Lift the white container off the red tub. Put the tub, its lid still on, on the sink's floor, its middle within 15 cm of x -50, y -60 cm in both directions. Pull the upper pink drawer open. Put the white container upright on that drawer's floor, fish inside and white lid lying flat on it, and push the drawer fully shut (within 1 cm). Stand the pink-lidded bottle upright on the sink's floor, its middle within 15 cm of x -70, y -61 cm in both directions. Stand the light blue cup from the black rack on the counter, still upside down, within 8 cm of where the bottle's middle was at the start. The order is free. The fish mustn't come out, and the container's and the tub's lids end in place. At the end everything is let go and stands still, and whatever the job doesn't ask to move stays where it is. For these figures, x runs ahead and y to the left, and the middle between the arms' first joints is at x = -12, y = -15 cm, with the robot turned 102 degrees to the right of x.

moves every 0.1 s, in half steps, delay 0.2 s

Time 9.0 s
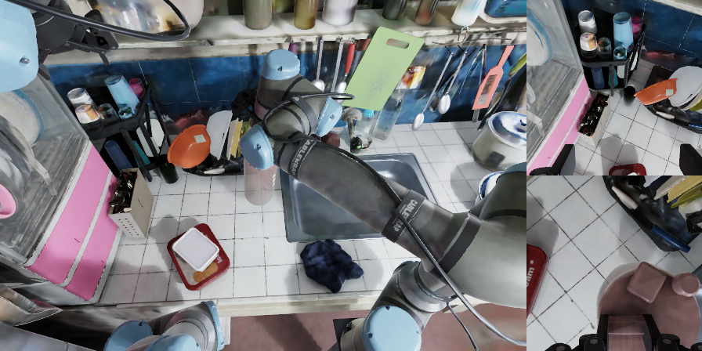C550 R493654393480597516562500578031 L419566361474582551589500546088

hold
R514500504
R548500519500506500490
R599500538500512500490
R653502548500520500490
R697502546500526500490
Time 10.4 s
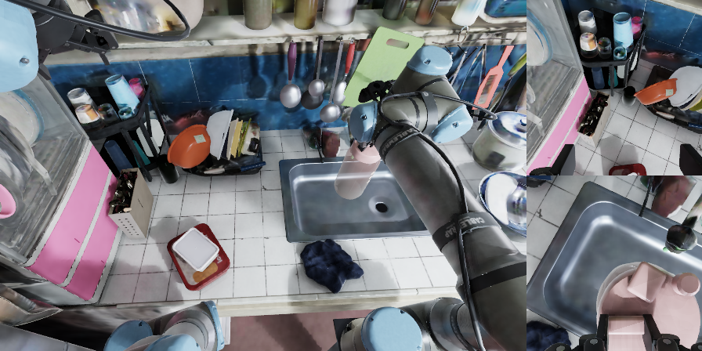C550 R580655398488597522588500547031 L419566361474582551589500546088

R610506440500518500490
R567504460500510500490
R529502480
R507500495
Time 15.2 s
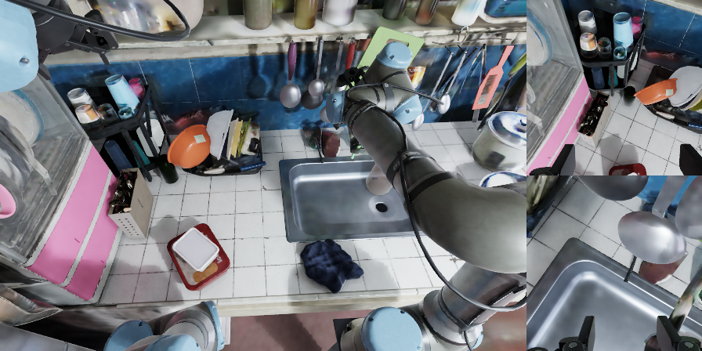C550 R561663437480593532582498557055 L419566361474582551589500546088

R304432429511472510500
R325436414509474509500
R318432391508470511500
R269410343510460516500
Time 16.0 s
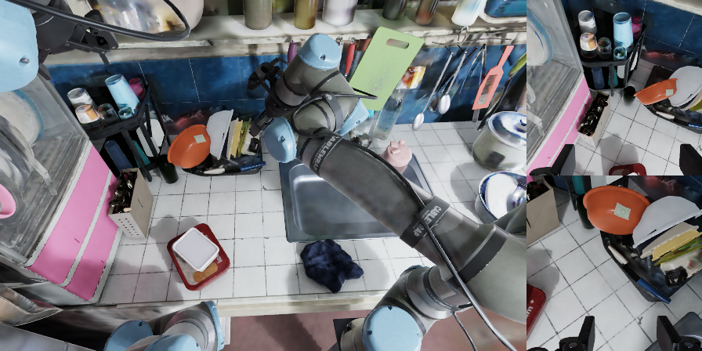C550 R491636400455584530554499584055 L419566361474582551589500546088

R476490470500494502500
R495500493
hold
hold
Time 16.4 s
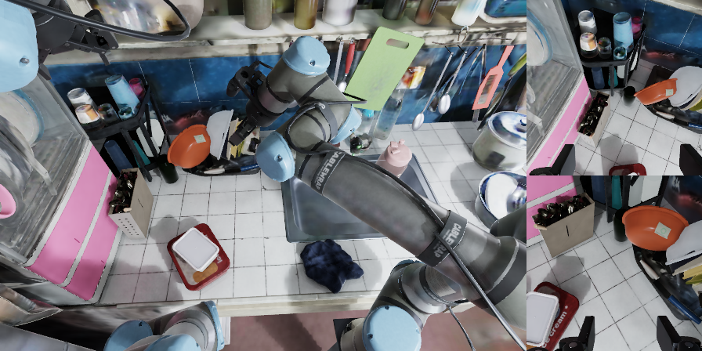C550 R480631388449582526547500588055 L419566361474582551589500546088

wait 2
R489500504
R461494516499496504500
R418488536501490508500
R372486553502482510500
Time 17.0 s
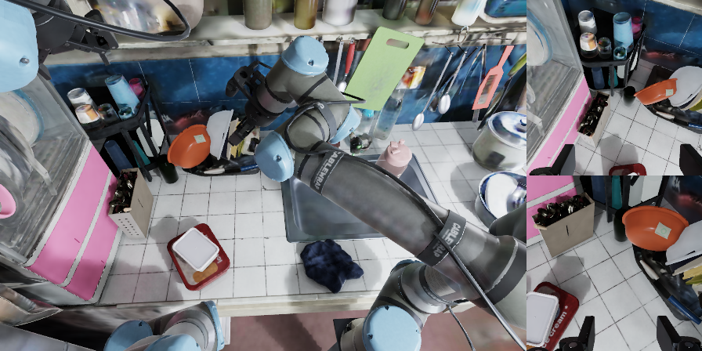C550 R479631388449582526546500589055 L419566361474582551589500546088

R336492568502478512500
R308504576502476514500
R290520579503474519500
R280540577503472519500
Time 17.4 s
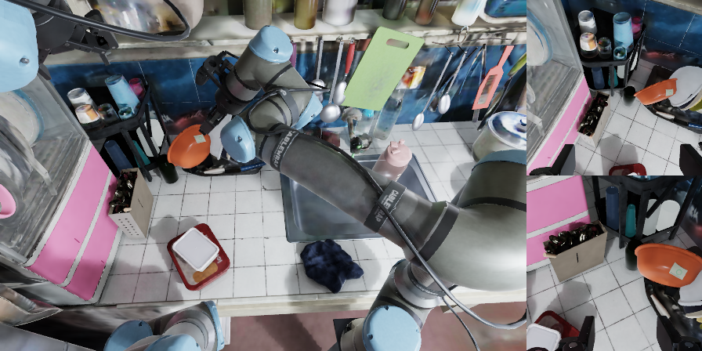C550 R455629398441578521536502593055 L419566361474582551589500546088

R279558571505470521500
R288578563505470519500
R304592551505470519500
R326600540505472517500
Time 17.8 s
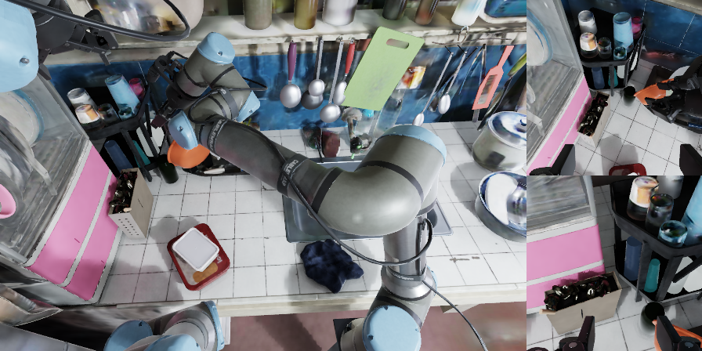C550 R415636412429569511519503598055 L419566361474582551589500546088

R352600528504476517500
R384590517504480513500
R416574509502484510500
R451548505503490507500
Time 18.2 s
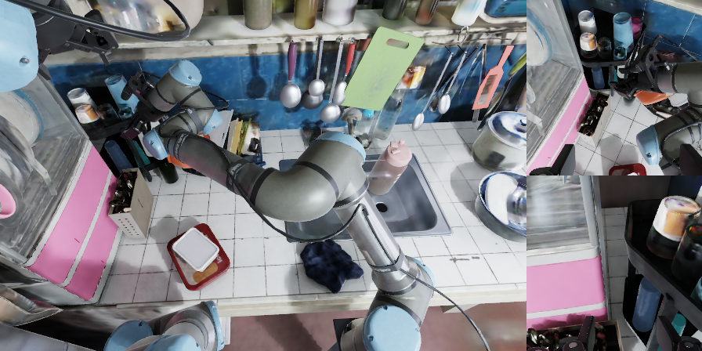C550 R384653419420561501502501600055 L419566361474582551589500546088

R478524501
R494506499
hold
hold
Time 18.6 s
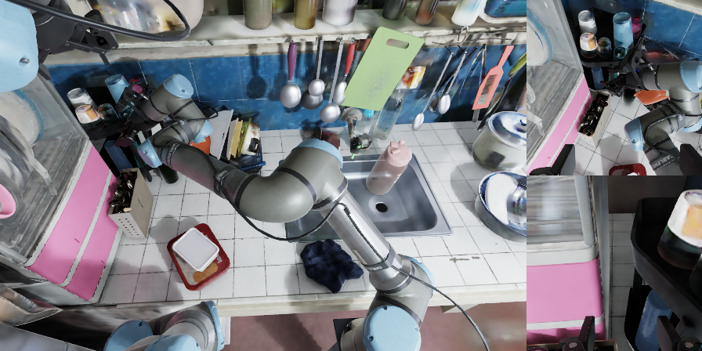C550 R375661420418557497496500600055 L419566361474582551589500546088

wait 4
R488504498500500500460
R478506497500500500460
R468510495500500500460
R468510495498500500463
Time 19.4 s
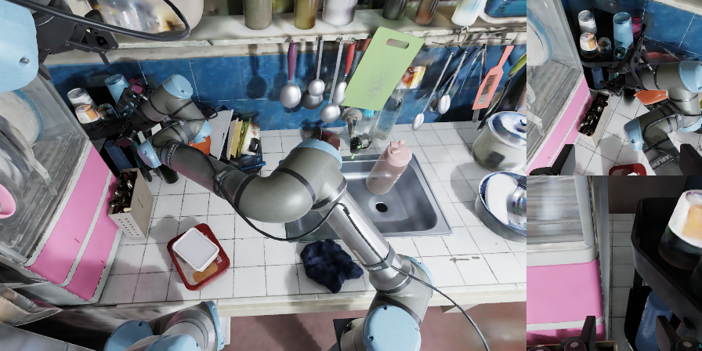C550 R374661420418557497496500600045 L419566361474582551589500546088

R468510495498500500478
R468508495500500498488
R468508495
R480506497
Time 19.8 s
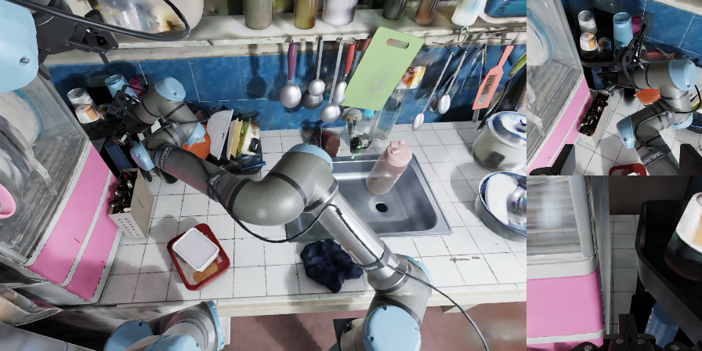C550 R368663419418557497496500600000 L419566361474582551589500546088

R480508497
R476508496
R468510495
R468508495
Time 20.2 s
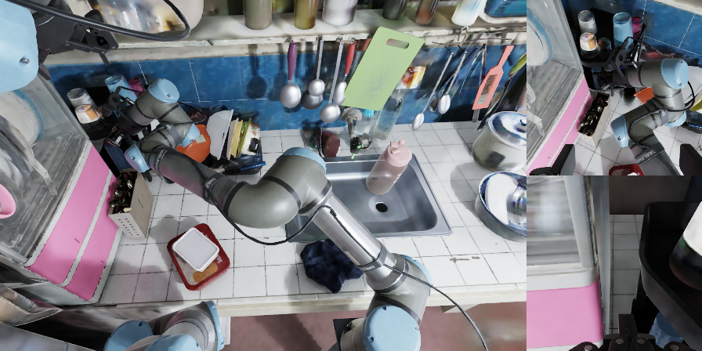C550 R364664419418558497496499600000 L419566361474582551589500546088

R468510495
R468508495
R469510493
R481506495
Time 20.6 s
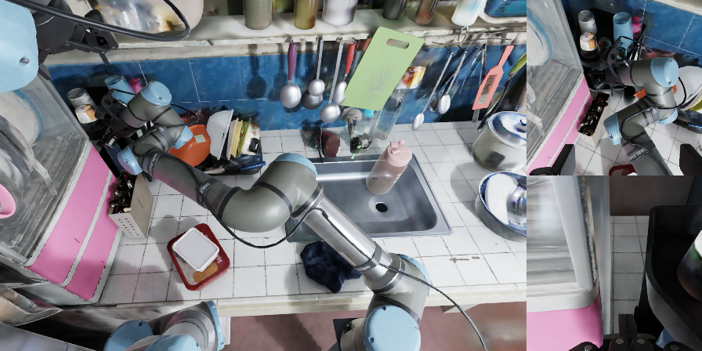C550 R358665418418558497496499600000 L419566361474582551589500546088

R493504495
R501502494
R501498492
R502492490
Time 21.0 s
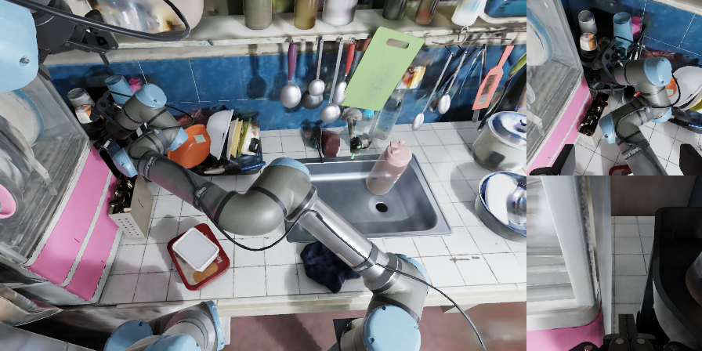C550 R355667417419558497496500600000 L419566361474582551589500546088

R501494492
R501494492
R499494494
R501494494
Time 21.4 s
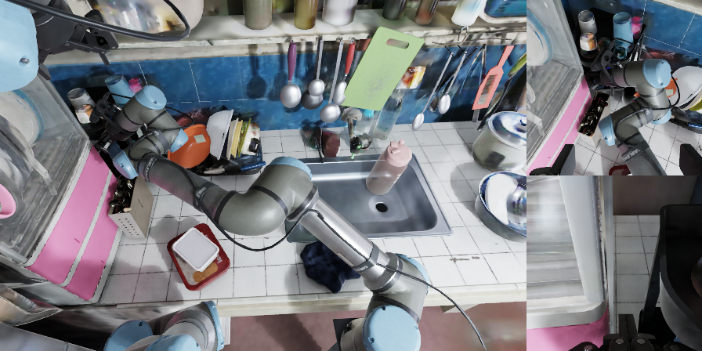C550 R355667416419558497496500600000 L419566361474582551589500546088

R511494494
R523494493
R531494495
R531492495
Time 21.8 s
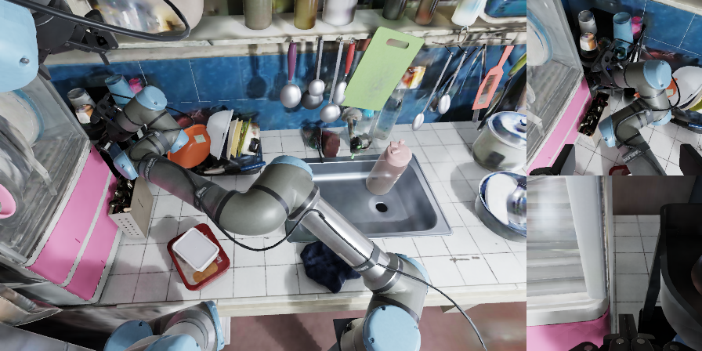C550 R356667416419558497496499600000 L419566361474582551589500546088

R531492495
R533494495
R533492495
R527492494
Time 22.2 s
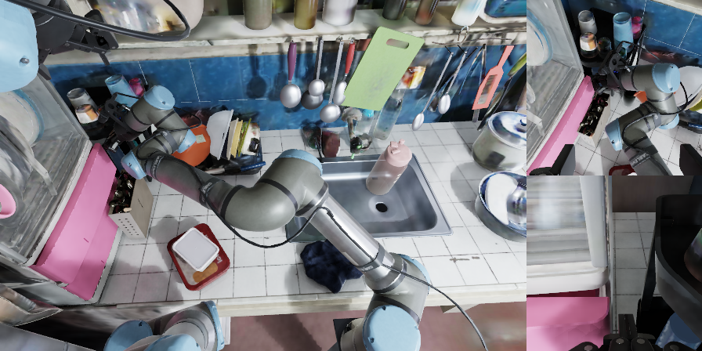C550 R362667416419558497496499600000 L419566361474582551589500546088

R525494494
R527492494
R531494495
R531492495
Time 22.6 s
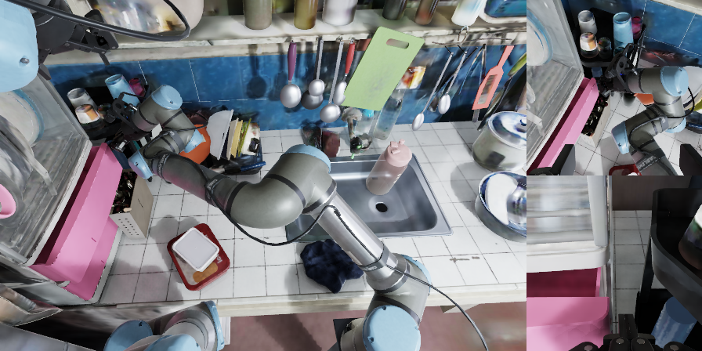C550 R367667416419558498497499600000 L419566361474582551589500546088

R531492495
R531492495
R531492495
R527494494
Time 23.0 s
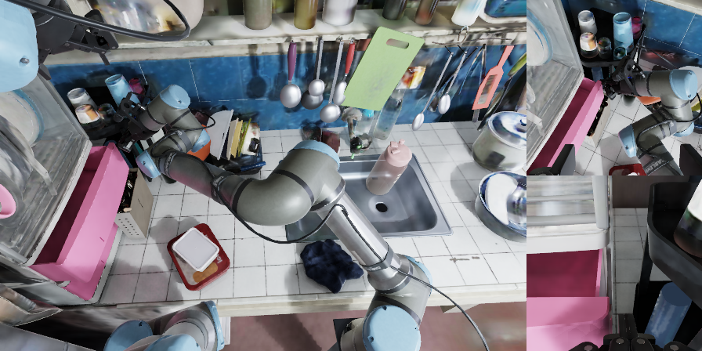C550 R373667416419558497496499600000 L419566361474582551589500546088

R527492494
R527492494
R531492495
R531494495
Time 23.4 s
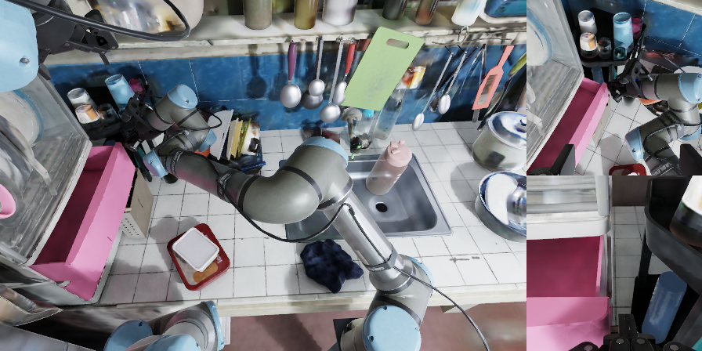C550 R379667417419558498497499600000 L419566361474582551589500546088

R531492495
R533492495
R533492495
R527492494
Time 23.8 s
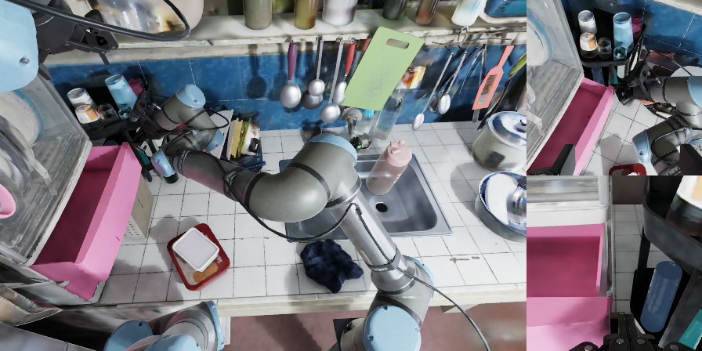C550 R385667417419558497496499600000 L419566361474582551589500546088

R525492494
R527492494
R531492495
R531492495
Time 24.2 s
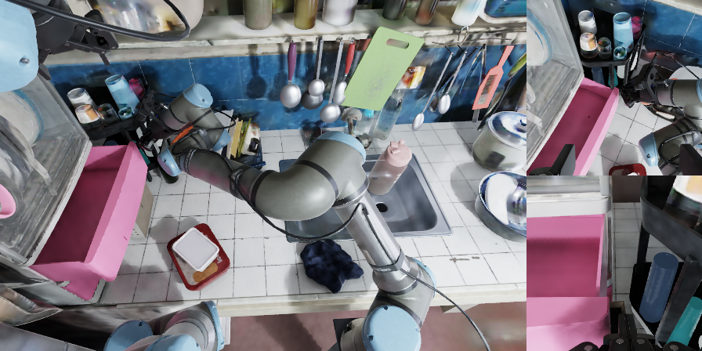C550 R390667417419558497497499600000 L419566361474582551589500546088

R531492495
R533492495
R533494495
R527494496
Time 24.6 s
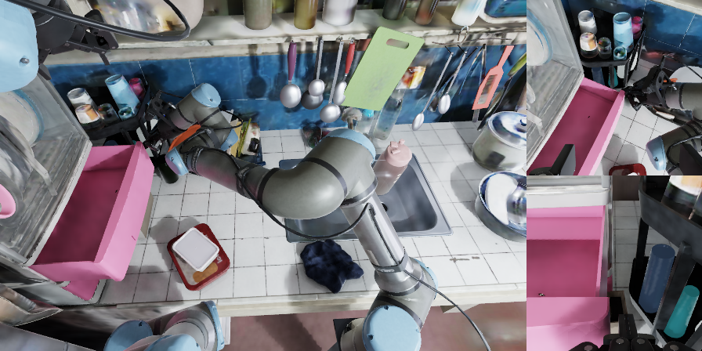C550 R396667417419558497496500600000 L419566361474582551589500546088

R525494496
R527494496
R533494495
R533494495
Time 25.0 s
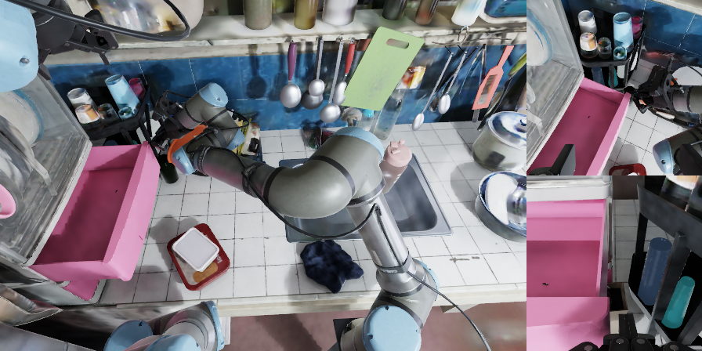C550 R401667417419558497496499600000 L419566361474582551589500546088

R533494495
R533494495
R533494497
R527494496
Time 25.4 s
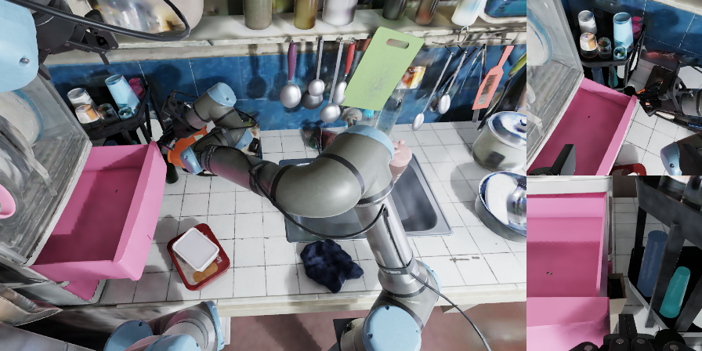C550 R407667417419558497496499600000 L419566361474582551589500546088

R527494496
R529494496
R533494497
R533494497
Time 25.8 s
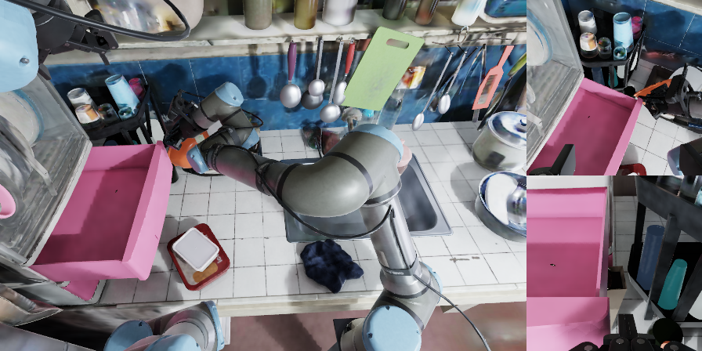C550 R412667418419558497496500600000 L419566361474582551589500546088

R533494497
R529494496
R527494496
R525494498
